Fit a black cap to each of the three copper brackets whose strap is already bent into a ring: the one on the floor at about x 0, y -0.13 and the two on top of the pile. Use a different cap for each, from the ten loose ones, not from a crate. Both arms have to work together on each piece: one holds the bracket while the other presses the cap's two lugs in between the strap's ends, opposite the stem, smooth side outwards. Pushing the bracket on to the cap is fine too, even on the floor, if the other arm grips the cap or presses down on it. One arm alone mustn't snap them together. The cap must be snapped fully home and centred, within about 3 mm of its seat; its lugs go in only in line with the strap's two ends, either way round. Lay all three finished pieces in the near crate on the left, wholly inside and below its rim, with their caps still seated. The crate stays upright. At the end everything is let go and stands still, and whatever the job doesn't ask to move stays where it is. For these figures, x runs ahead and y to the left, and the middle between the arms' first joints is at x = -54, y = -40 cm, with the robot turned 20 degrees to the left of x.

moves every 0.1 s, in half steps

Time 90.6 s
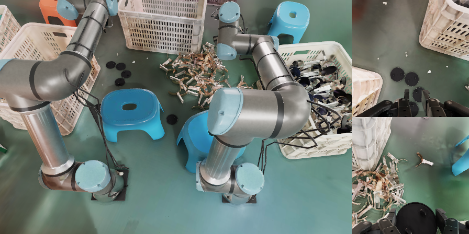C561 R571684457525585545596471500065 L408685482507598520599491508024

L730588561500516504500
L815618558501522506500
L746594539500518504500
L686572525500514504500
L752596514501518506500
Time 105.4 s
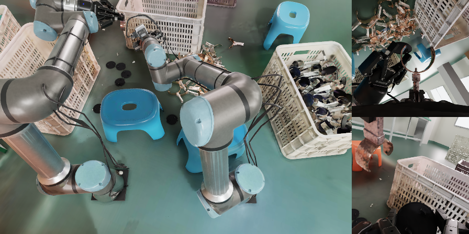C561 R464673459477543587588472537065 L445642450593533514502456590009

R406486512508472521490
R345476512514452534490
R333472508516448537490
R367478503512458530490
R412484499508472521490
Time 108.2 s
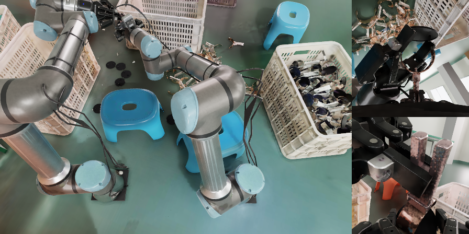C561 R438662466448529580581486557065 L445642450593533514502456590009

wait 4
R502498496
R503494493
R504490491
R504486488
R506480487
R506480487
R506480487
R504480488
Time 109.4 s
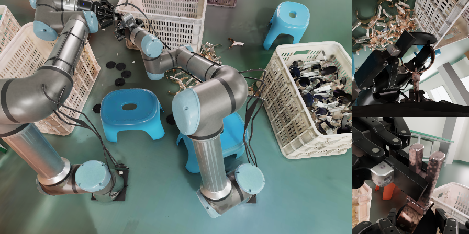C561 R439660464448529580581486557065 L445642450593533514502456590009

R504482491
R502486492
R501488494
R501490494
R501490494
R500490496
R500490496
R500490496
R500490496
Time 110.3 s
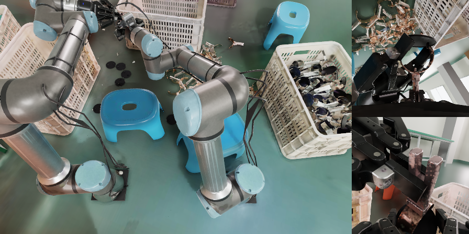C561 R439659463448529580581486557065 L445642450593533514502456590009

R501492497
R501494497
hold
hold
R500500500500500500523
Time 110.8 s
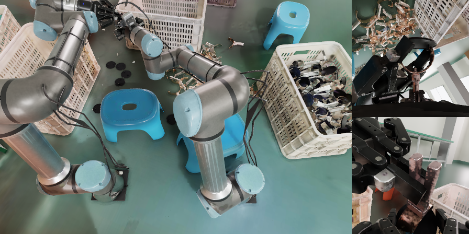C561 R439659463448529580581486557065 L445642450594533514502456590009

R500500500500500500523
R500500500500500500523
R500500500500500500523
R500500500500500500522
R501504502498500501508
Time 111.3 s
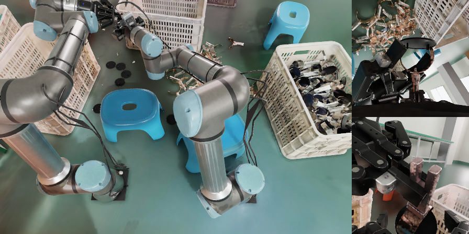C561 R439658463448529580581486557087 L445642450593533514502456590009

R499504503
R501504502
R499504503
R499504503
R499504503
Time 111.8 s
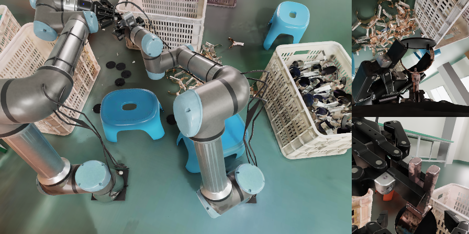C561 R439658463448529580581487557087 L445642450593533514502456590009

hold
hold
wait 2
L491486513
L472462531
L462448541
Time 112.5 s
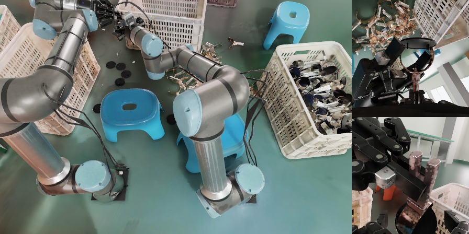C561 R439659463448529580581487557087 L444641452593533514502456590009

L466454536
L475466525
L485480514
L493490507
L495494503
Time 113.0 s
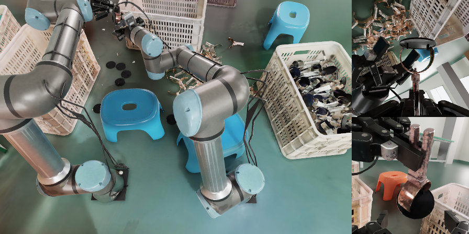C561 R439659463448529580581487557087 L441636455593533514502456590009

hold
hold
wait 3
L496506500502500503492
L479516501507500507492
L454530503517498515492
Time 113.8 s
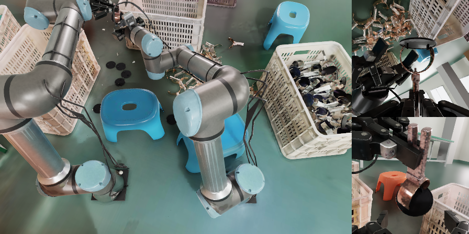C561 R439659463448529580581486557087 L439636456593534514503455589009

L422546504527498523492
L387562505537498533492
L356576503545500542492
L326590498554502551492
L299598489557504561492
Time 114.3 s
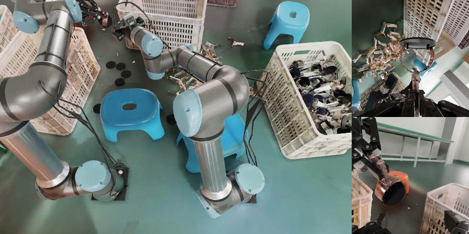C561 R439659463448529580581486557087 L422646457586546523512439579009

L277606479559508567492
L261608468556512574492
L314582470542510559492
L307580460538514561492
L303578449535518563492
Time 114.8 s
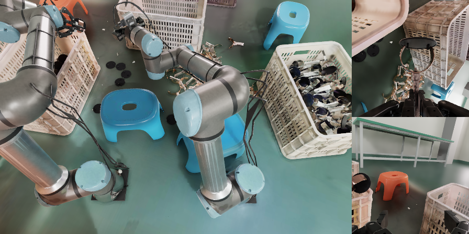C561 R439659463448529580581486557087 L393659454570563533535429561009

L287582435533520567492
L278582424530524571492
L284576416525526569492
L299568413519526564492
L326556418513524555492
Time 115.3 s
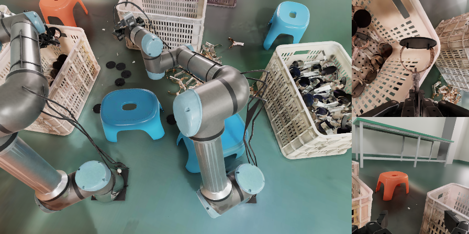C561 R439659463448529580581486557087 L359672443547580538567440543009

L358544428509520544492
L397532444506514532492
L434520463504510521492
L463510478503506512492
L481504488501504506492
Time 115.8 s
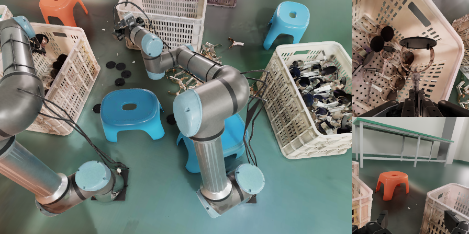C561 R439659463448529580581486557087 L344677435537585537579450536009

L491500494
L497498495
L498498497
hold
hold
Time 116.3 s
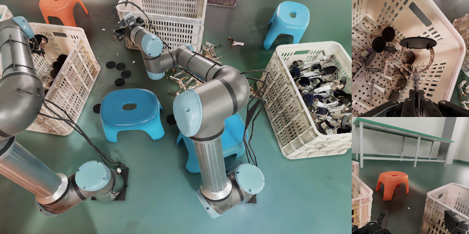C561 R439659463448529580581486557087 L343677434536585537580451535009

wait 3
L498524489496500505492
L490586457487506517492
L479666407472514531492
L470736351459522547492
L475702367463520539492
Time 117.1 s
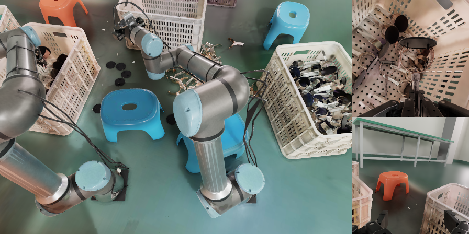C561 R439659463448529580581486557087 L340693425528592528586464535009

L472716336458526545492
L474700327457528544492
L479654362466522533492
L485622382472520527492
L490576424482512516492
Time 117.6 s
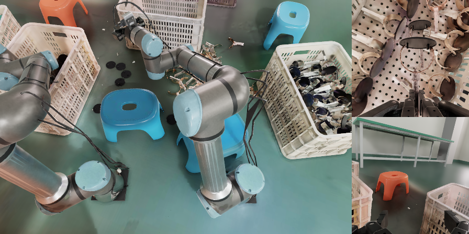C561 R439659463448529580581486557087 L337719404511599508595487530009

L496546453488508510492
L498526475494504506492
L501514487
L501508494
L503504498
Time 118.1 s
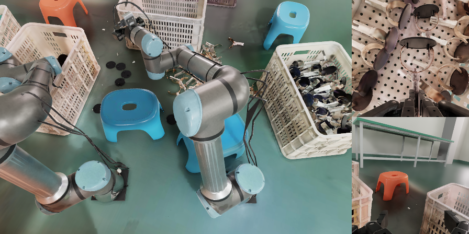C561 R439659463448529580581486557087 L336724399507600503596493527009

L502502499
hold
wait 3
L500510500
L500518500
L500530500
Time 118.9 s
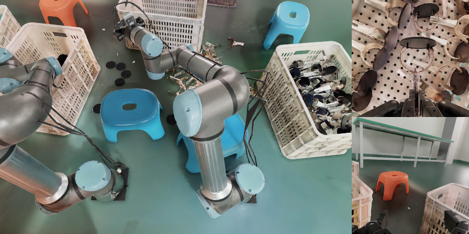C561 R439659463448529580581486557087 L336725399507600503596493527009

L500540500
L500546500
L500548500
L500548500
L500550500
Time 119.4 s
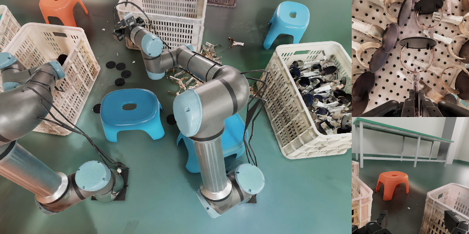C561 R439659463448529580581486557087 L336731399507600503596493527009

L500548500
L500548500
L500538500
L500534500
L502530499
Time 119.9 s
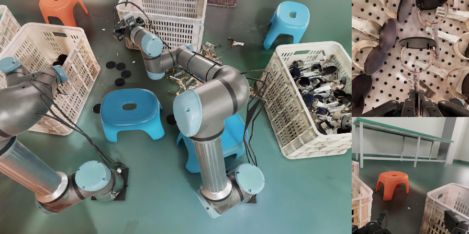C561 R439659463448529580581486557087 L336737399507600503596493527009

L502524499
L502518499
L500512500499500498515
L500508500499500498515
L500506500499500498515
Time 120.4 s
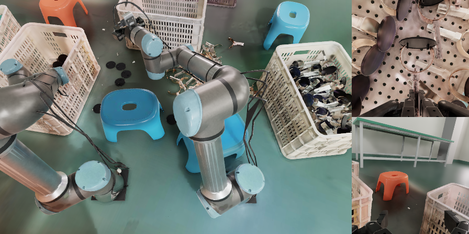C561 R439659463448529580581486557087 L337739399507600503596492527012

L499504498500500500515
L497492499500500500509
L497480499
L497468499
L500458500
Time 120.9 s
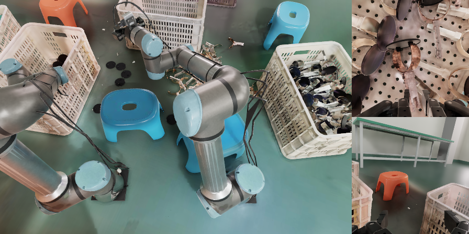C561 R439659463448529580581487557087 L336738399507600503596492527024

L500462500
L500458500
L500456500
L500462500
L498472501
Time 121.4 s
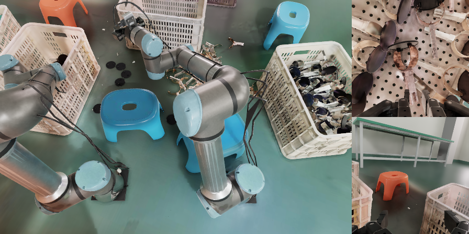C561 R439659463448529580581487557087 L337733399507600503596492527024

L498480501
L498488501
L500492500
L500494500
L500494500
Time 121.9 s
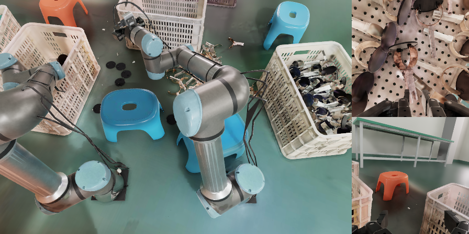C561 R439659463448529580581487557087 L336731399507600503596492527024

hold
hold
hold
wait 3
L498490504
L496456512
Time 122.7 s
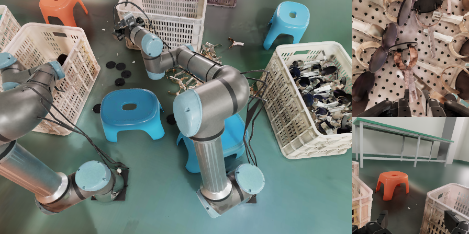C561 R439659463448529580581487557087 L336730399507600503596492527024

L489408521
L488350526
L487296525
L493256516
L500236500
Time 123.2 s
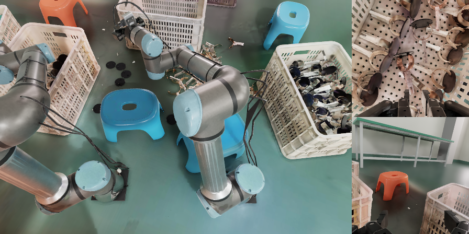C561 R439659463448529580581487557087 L335707402507600503596492527024

L503292493
L510302482
L515328474
L515358474
L511400479
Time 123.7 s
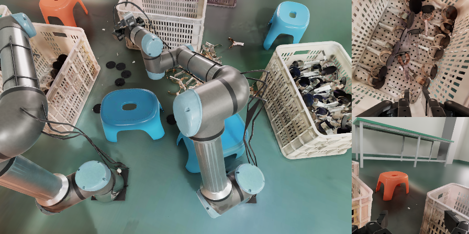C561 R439659463448529580581487557087 L336678400507600503596492527024

L508438486
L505468492
L502484496
L502494499
hold
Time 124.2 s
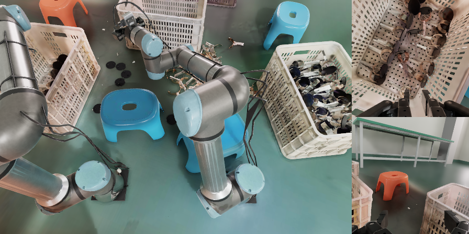C561 R439659463448529580581487557087 L336672399507600503596492527024

hold
hold
hold
hold
hold
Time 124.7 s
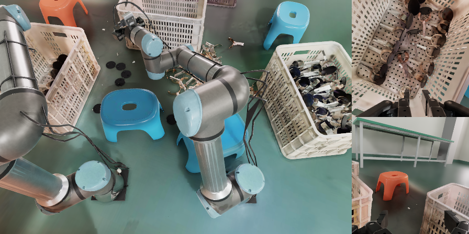C561 R439659463448529580581487557087 L336672399507600503596492527024

hold
hold
hold
hold
hold
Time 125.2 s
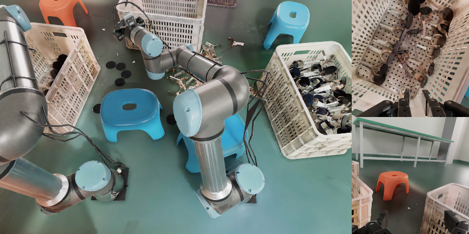C561 R439659463448529580581487557087 L336672399507600503596492527024

hold
hold
hold
hold
hold
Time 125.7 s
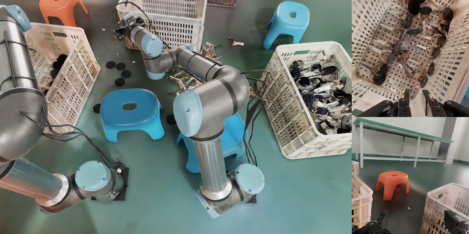C561 R439659463448529580581487557087 L336672399507600503596492527024

done
